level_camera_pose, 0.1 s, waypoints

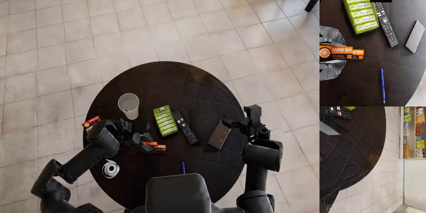R 328 1035 480, -27 59 76, 94 2 33, 108. L -75 1123 341, 50 87 -1, -3 0 -100, 33. Camera 1210, -2 90 44, 100 2 0
R582759370473559576594502533108 L481781335550587499497500400033

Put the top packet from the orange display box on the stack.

L490784334550587499497500400000
